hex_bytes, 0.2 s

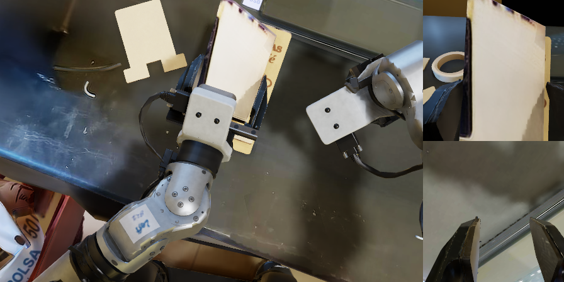R 188 795 176, -4 99 11, -48 -11 87, 42. L 23 758 196, 32 24 92, 95 -2 -33, 72. Camera 881, 0 99 15, 100 0 0

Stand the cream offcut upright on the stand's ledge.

80080080080080080074E7F18038048008008009C1
